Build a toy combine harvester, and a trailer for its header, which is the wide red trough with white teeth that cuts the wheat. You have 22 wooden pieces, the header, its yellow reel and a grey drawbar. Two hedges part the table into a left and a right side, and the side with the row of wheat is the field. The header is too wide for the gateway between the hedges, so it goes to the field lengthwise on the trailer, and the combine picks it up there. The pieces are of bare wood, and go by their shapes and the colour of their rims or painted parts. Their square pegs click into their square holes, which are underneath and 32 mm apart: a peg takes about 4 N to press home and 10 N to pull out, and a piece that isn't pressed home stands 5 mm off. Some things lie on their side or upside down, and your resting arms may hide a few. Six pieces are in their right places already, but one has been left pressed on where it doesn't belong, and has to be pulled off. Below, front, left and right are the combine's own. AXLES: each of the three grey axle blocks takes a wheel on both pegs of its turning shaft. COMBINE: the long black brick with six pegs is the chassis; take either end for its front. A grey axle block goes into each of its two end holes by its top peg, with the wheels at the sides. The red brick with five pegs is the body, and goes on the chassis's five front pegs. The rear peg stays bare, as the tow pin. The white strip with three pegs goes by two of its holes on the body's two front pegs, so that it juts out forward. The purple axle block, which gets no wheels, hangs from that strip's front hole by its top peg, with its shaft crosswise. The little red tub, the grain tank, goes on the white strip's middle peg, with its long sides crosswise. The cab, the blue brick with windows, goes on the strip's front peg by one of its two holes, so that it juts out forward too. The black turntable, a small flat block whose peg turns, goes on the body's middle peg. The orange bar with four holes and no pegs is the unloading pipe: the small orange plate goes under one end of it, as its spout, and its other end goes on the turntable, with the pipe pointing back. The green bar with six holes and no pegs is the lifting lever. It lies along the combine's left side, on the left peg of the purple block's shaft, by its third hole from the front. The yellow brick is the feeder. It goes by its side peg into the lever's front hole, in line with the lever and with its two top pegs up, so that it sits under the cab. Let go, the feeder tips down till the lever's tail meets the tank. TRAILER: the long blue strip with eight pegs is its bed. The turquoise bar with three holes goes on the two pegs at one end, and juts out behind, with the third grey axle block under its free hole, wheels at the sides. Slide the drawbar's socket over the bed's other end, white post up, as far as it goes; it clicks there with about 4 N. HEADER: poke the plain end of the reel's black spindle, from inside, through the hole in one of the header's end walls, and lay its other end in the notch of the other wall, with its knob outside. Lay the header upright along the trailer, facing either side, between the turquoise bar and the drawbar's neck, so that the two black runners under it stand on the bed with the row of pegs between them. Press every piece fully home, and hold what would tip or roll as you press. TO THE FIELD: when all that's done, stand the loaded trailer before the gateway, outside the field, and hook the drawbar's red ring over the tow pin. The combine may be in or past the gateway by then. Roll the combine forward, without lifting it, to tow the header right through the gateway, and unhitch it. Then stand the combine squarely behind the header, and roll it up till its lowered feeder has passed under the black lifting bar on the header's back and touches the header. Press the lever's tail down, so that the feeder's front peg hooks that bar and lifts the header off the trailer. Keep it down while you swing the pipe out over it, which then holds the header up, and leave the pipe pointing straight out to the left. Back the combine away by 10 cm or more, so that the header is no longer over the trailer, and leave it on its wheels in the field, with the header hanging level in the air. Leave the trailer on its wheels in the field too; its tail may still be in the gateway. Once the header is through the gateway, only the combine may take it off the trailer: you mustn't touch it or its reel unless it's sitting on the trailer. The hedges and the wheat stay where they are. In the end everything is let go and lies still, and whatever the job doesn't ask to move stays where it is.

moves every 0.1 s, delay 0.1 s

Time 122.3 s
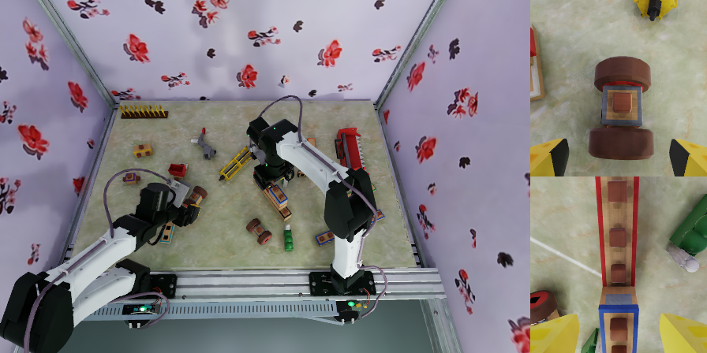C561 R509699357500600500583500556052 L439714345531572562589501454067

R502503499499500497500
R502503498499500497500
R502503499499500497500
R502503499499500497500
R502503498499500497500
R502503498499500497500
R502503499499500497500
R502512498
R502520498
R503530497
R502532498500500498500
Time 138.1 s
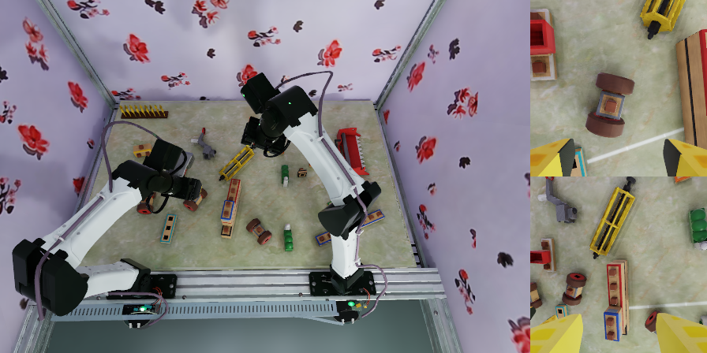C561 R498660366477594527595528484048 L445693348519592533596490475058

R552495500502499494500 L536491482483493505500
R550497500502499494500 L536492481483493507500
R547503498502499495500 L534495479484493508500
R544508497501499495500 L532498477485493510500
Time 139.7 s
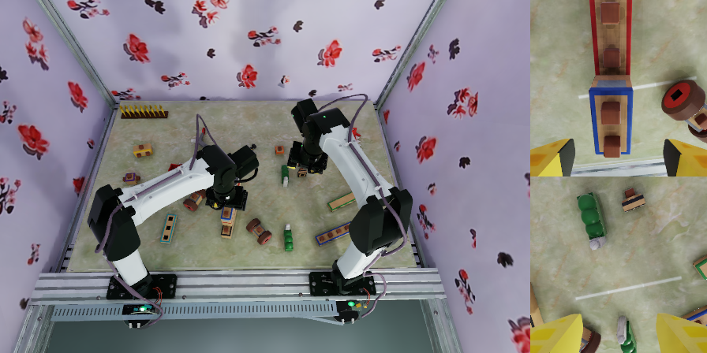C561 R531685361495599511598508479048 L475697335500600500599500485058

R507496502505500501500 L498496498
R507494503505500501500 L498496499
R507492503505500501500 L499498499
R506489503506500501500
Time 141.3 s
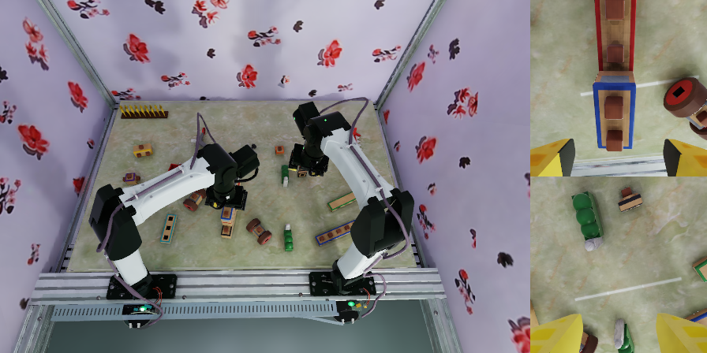C561 R532686361494599511597508479048 L475696335498600499599502486058

R504492503504500500500
R504493502503500500500
R504493502503500500500
R504493502503500500500
R504493502503500500500
R504493502503500500500
R504493502503499500500
R503494502503499500500
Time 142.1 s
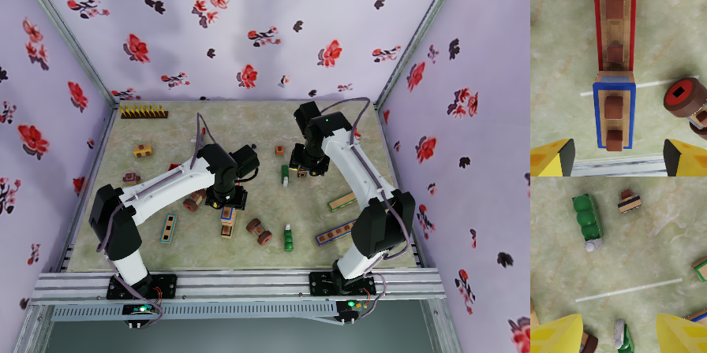C561 R532685361494599512597508479048 L475696335498600499599502486058

R502496502
R501498502
R501498502
R501498502
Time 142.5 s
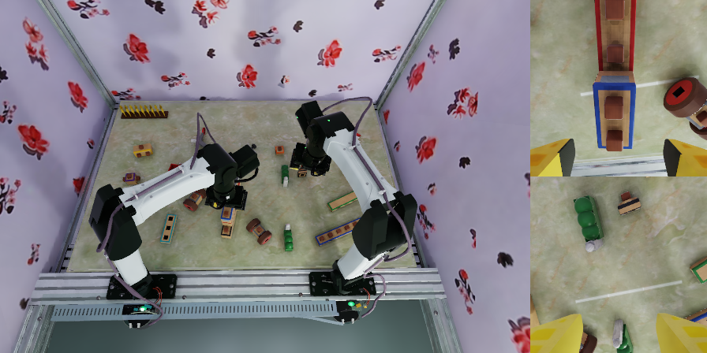C561 R533684361494599514598509480048 L475696335498600499599502486058

R501498502
R500498502
R501498502
R500498502
R500498502
R500498502
R500498502
R500498502 L499508500
R500498502 L498516500
R500498502 L497523500
R500498502 L497527500
R500498501 L499523502
L501517504
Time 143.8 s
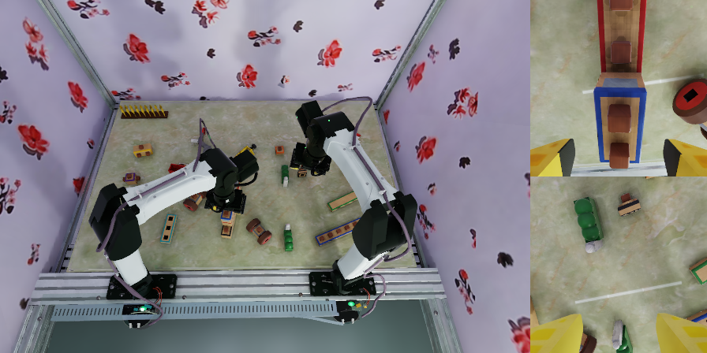C561 R533684361494599514598509480048 L473701334496600498599503486058

L501514504502501498500
L500514503
L499515502
L499515502
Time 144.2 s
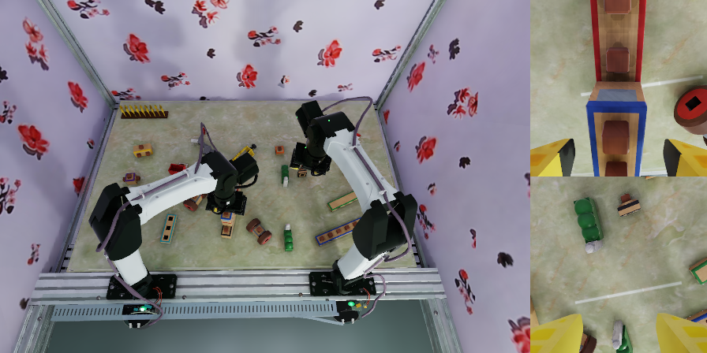C561 R533684361494599514598509480048 L474704334497600499599502486058

L499514503
L499515502
L499513502
L498511502
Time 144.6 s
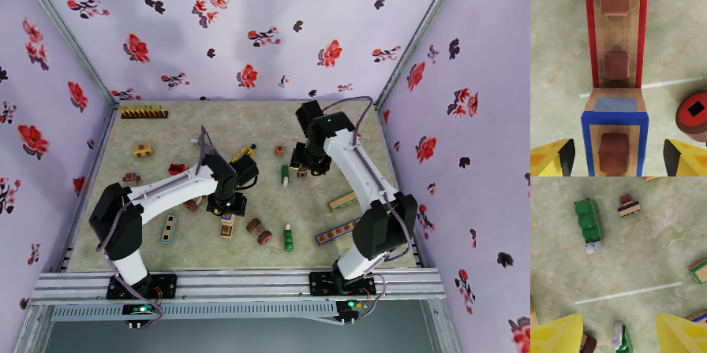C561 R533684361494599515598509480048 L474707334498600499599502486058

L498509502
L498509501
L497509501
L497509501
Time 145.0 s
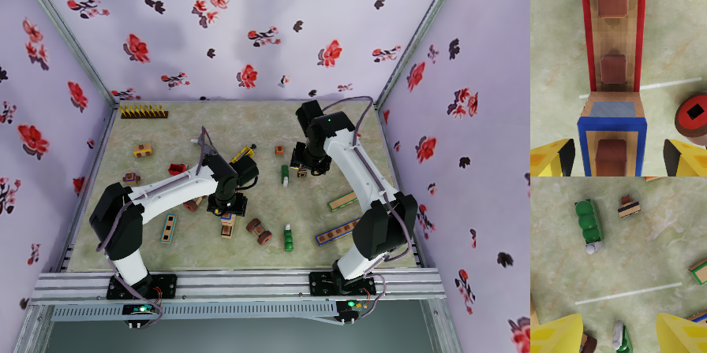C561 R533684361494599515598509480048 L474707334498600499599501486058

L497508501
L497508501
L497508500
L497508500
L497508501
L497508501
L497508501
L495512500
L494514501
L495514501
L498509502
L499506502
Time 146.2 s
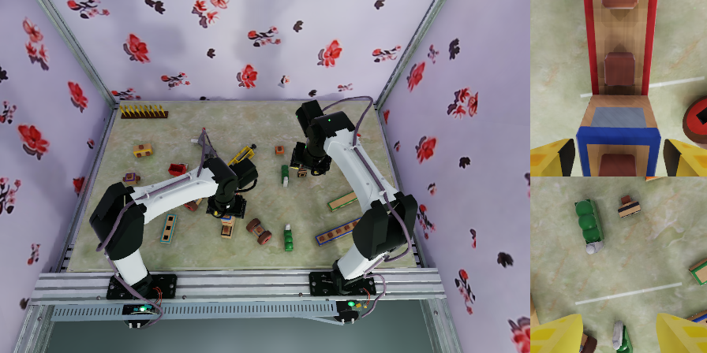C561 R533684361494599515598509480048 L474710334498600499599502486058

L500501502
L501496502
L501496502
L501496502
L500497502
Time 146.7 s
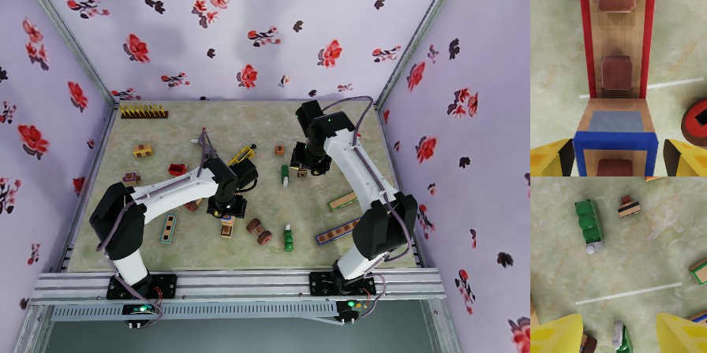C561 R533684361494599515598509480048 L474710334498600499599502486058

L499497502
L499497502
L499497501
L499497501
L499497501
L499497502
L499497502
L499498501
L499498501
L499498501
L499498501
L499498500
L499498500
L499498500500501500460
L499498501500501500460
L500498501500501500462
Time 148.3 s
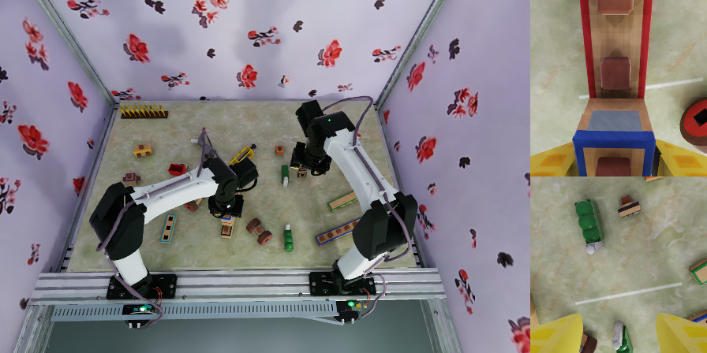C561 R533684361494599515598509480048 L474709334498600499599502486035

L500498500500501500471
L500498500500501500470
L500498501500501499470
L499498501
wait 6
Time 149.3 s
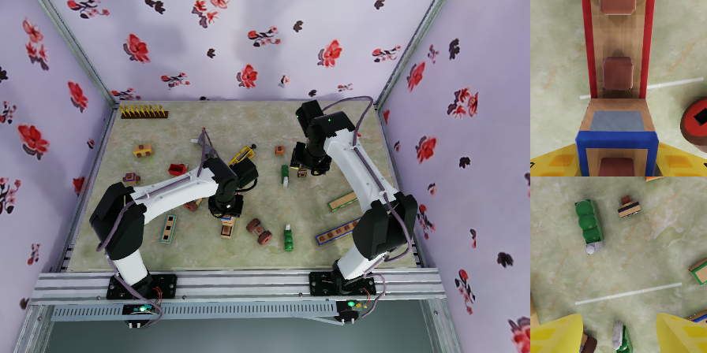C561 R533684361494599515598509480048 L474709334498600499599502485031

hold
hold
R495497505503503505500 L500491500
R490493509505506510500 L500484500
R483493515508509516500 L500475500
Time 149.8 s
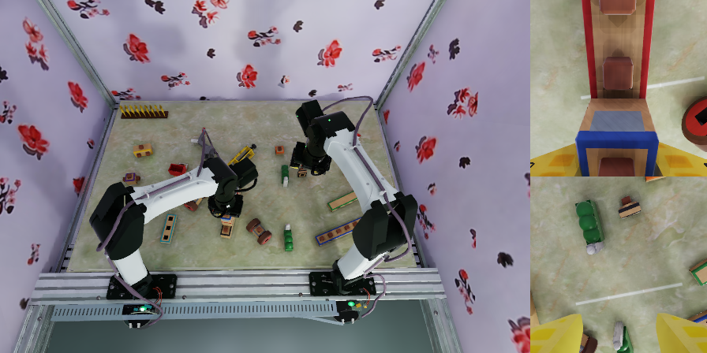C561 R533683362493599516597510479048 L474709334498600499599502484031

R478494518509511521500 L502467500
R476498520508511524510 L503463500500497497490
R475501521507511526510 L503463499500496495490
R474501521508510527506 L507469500500493489490
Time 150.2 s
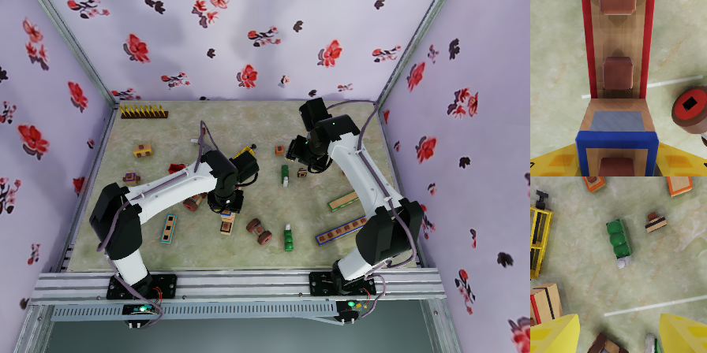C561 R528681367480594527592528472054 L475702335498600500599502484031

R473498521509509528500 L512474501500489483490
R472493521509508529500 L518476503500487478490
R472488522510507530500 L524478506501485474490
R473486520510505531500 L528481508501485471490
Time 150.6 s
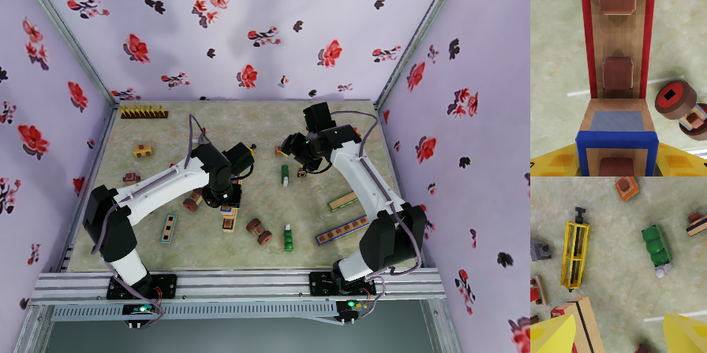C561 R522681371462585536579550465057 L476696336509600498599491491031

R474485516510503531500 L530483509500486470490
R476482513510501532500 L532480510500487469490
R476479511511500532500 L534476512501488467490
R477476507511498532500 L534471512502489466490
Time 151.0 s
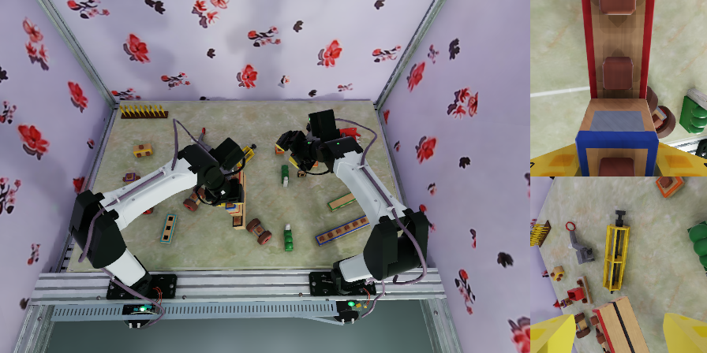C561 R516680374444570544561571465057 L480694337530595498595470504031

R478474503511496532500 L533468513502490465490
R480471497511493532500 L532464513503492464490
R482470492512491531500 L531461513503493463490
R483469484512489530500 L530457511503495462490
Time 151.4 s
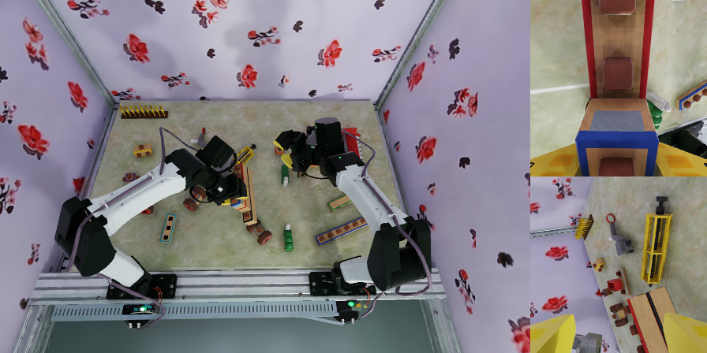C561 R511676374428550548540587469057 L484691339551586501585449514031

R485469478512487530500 L528453510504497462490
R487470469513484528500 L525449508505499461490
R490471462513481527500 L523446506506501460490
R492475455513479523500 L519445503507503461490
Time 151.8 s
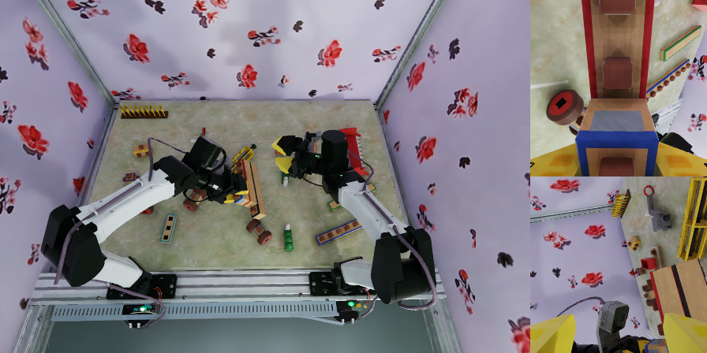C561 R508671366413523543515596478057 L487686341573568504566428521031

R494478450513478520500 L516445500508505463490
R495481456513481516500 L514447499509506467490
R497486454512481513500 L511449496510507469490
R498491452512481510500 L507451493511508470490
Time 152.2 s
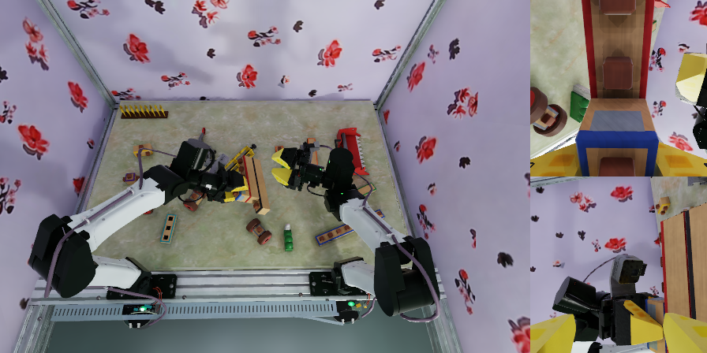C561 R506668354405505530501599486057 L488680341586550505548415521031

R500496447511481509500 L504452490511509471490
R500496460509486506500 L505455492511508476490
R498500464509487504500 L503457490512509476490
R496502467508488503500 L500461487513510476490
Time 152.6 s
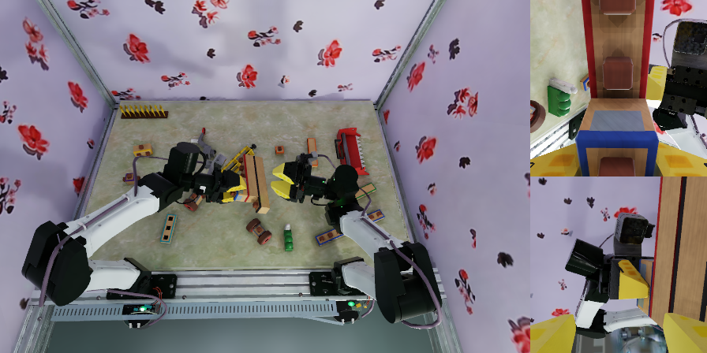C561 R506668344402497519496599491057 L487677340593538503537409519031

R495509466507488502500 L496465484513511477490
R494509468506489502500 L497464484513511478490
R496506476505492502500 L499466486514510480490
R498503484504494501500 L499470486514509482490
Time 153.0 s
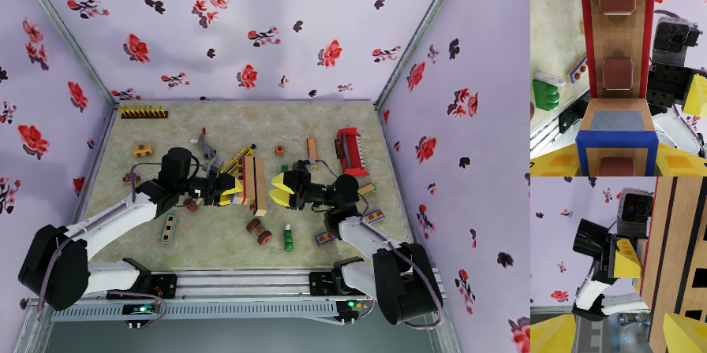C561 R505669337401494511494600494057 L485676337596526500526405516031

R499503489503496500500 L499474487513508484490
R499505490502496500500 L498476489513508486490
R499505491502496500500 L498477489513507487490
R499505491502496500500 L498479489513507487490
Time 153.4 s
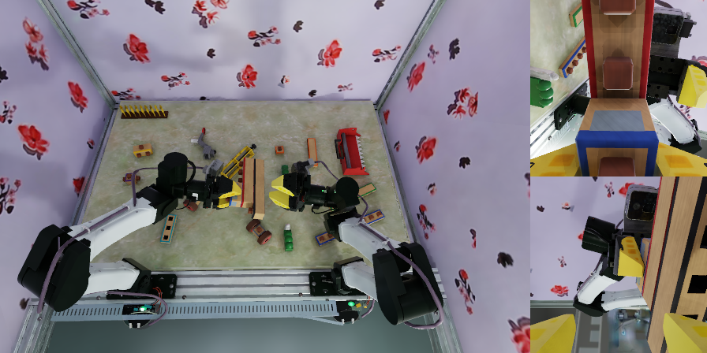C561 R505668336401493509493600496057 L484677335598520497520403513031

R499506491501496500500 L498482489512507488490
R499507492500497499500 L499480491511506489490
R499508492500497499500 L500478493511506490490
R499508492500497499500 L501479494510505491490
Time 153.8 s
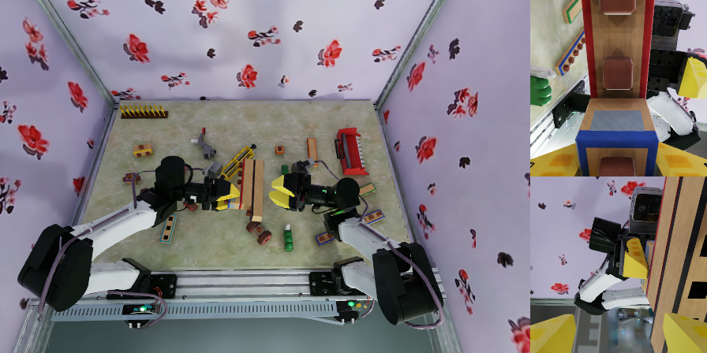C561 R505667336401493509492600498057 L483677334599516496516402510031

R499508493500497499500 L501481494509505492490
R499508492500497499500 L501482494508504493490
R499508492500497499500 L500483494508504493490
R499509493500497499500 L500484495508504494490
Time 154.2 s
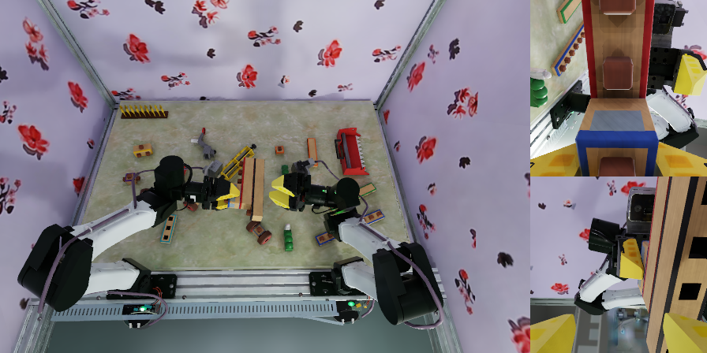C561 R505668335401493509492600497057 L483676334599514495515401508031

R499508493500497499500 L500484494508504494490
R499508492500497499500 L501484494508504493490
R499508492500497499500 L501484494508504494490
R499508493500497499500 L500484494508504494490
R499508493500497499500 L501484494508504494490
R499508493500497499500 L501484494508504494490
R499508492500497499500 L501484494508504494490
R499508493500497499500 L500484494508504494490
R499508493 L500484494508504494490
R499507494 L501484495508504494490
R499507494 L501484496508503494490
R499507494 L500484496508503494490
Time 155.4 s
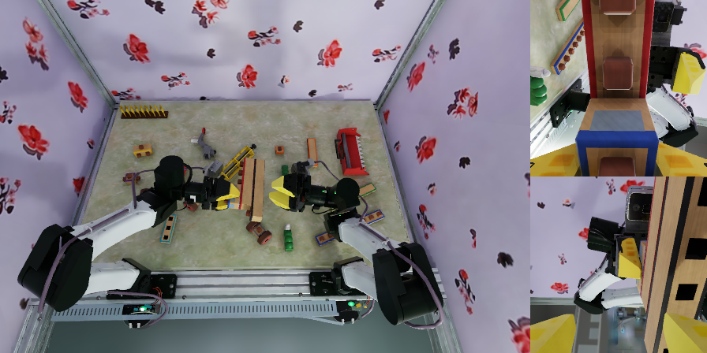C561 R505668335401493508493600497057 L483676333599514494514401508031

R499507494 L500485496508503494490
R499507494 L501485496508503494490
R499505495 L501485497508503494490
R499503497 L500485497507502494490
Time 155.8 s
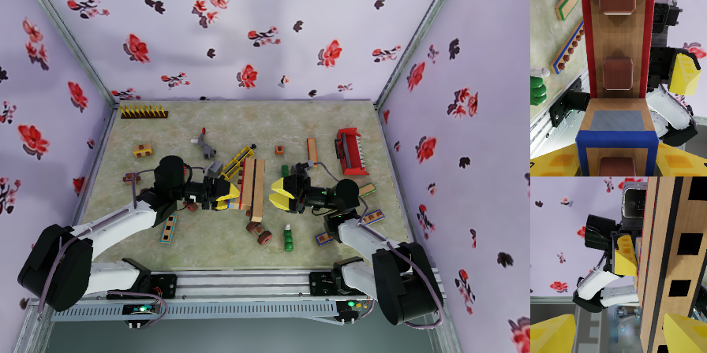C561 R505669334400493507493600496057 L483676333599514494514401508031

L500485497507502494490
L500486497507502494490
L500486496507502495490
L500486496507503495490
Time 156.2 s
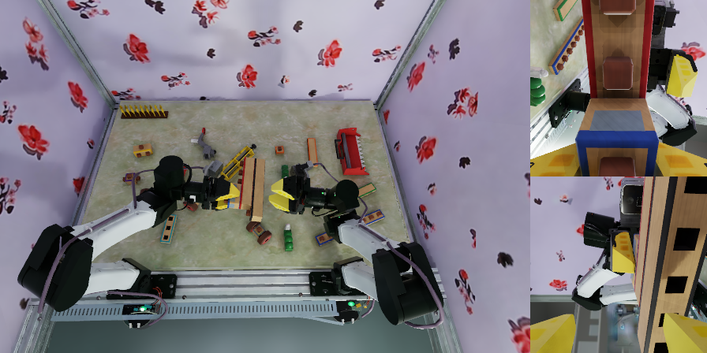C561 R505669334400493506493600497057 L483675333599513494514401507031

L500486497507503495490
L500486496507502495490
L500487497507502495490
L500487497507502495490
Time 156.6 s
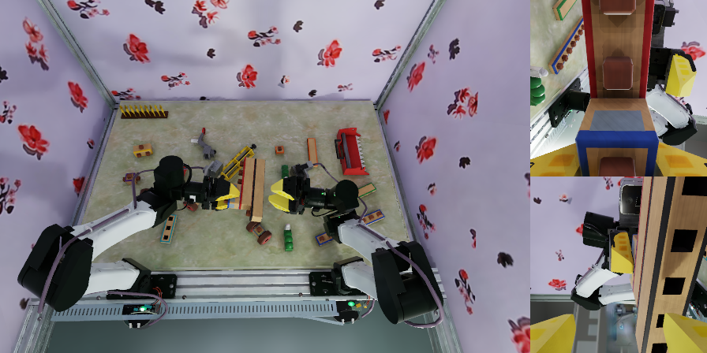C561 R505670334400493506493600497057 L483675333599513494514401507031

L500487497507502495490
L500487497507502495490
L500487497507502495490
L500487497506502495490
L500488498506502496490
L500490498505501496490
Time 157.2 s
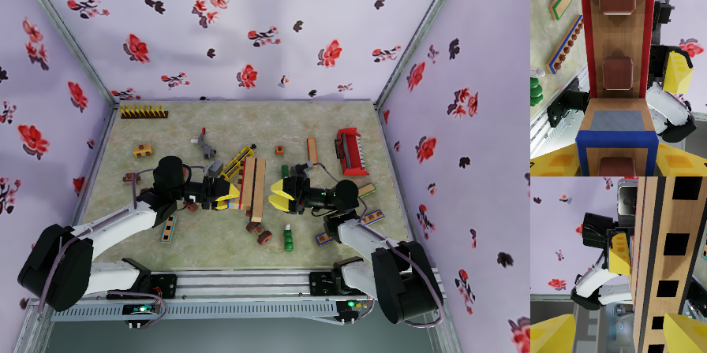C561 R505670334400493506493600498057 L483674333599512493512401505031

L500491499504501497490
L500492500504500497490
L500492500504500498490
L500492500503500498490
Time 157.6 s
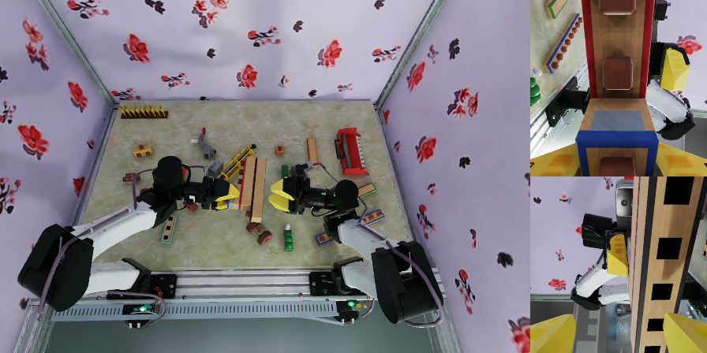C561 R505670334400493506493600497057 L483674332599511492511401504031

L500493500503500498490
L500493500503500498490
R495505501499500501500 L500493500503500498490
R489509502 L500493500503500498490
R484514503498501503500 L500493500503500498490
R484512506499503504500 L500493500503500498490
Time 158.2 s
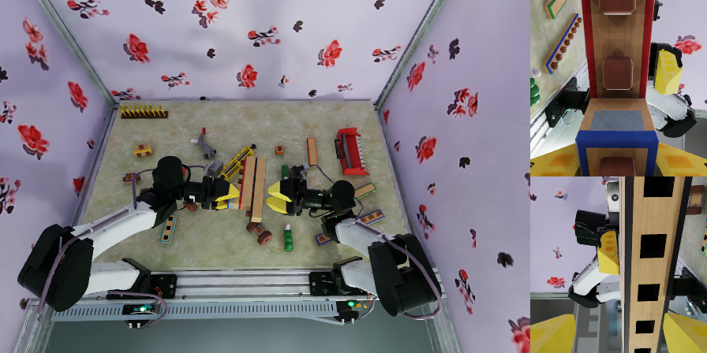C561 R502673333400494503494600495057 L483673332599510492511401504031

R488506507500504504500 L500495500
R490498508502505504500 L500497500
R490493508503505504500
R490495508501505504500
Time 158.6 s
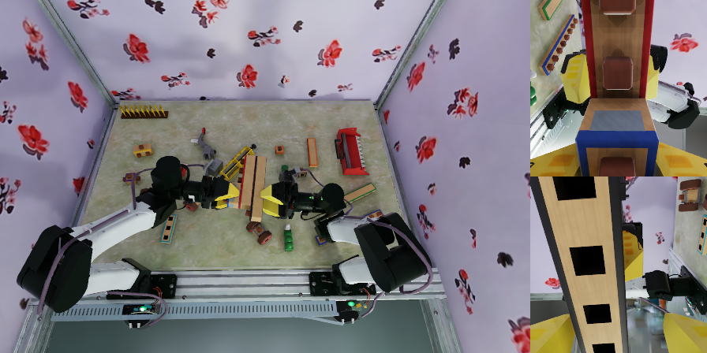C561 R498677332400493502493600493057 L483672332599509492509400502031

R491495509501505503500
R491494510501505503500
R491493510500504502500
R492493510500504502500
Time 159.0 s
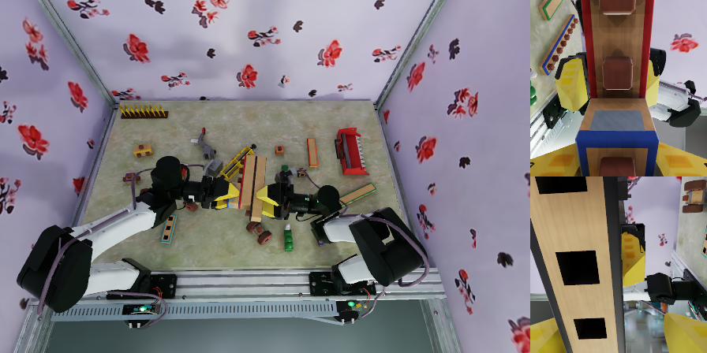C561 R495678332400491503491599494057 L483672332599509492509400502031

R492493510500504501500
R492494511500504501500
R494494511500504501500
R496495512500504500500
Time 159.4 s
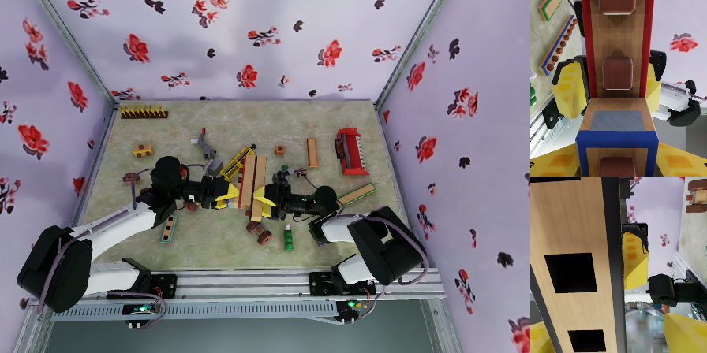C561 R493677332401490503490599494057 L483672332599509492509400501031

R497496512500504500500
R497496511500503500500
R498495511499503500500
R498496510499503500500
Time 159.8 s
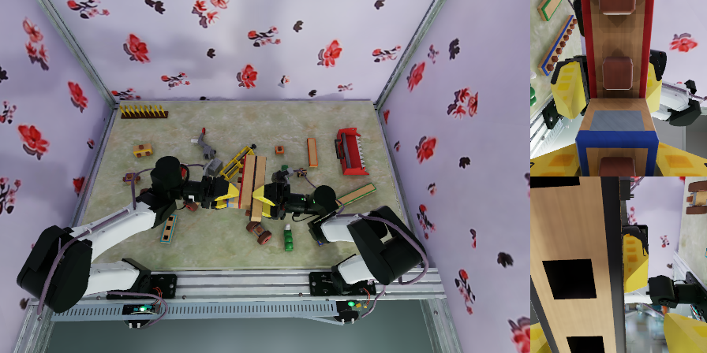C561 R493677332401490504490599495057 L483672332599509492509400501031

R498496510499503500500
R498496510499503500500
R498496510499503500500
R498496510499503501500
R498495510500503501500
R498495510500503501500
R498495510499503500500
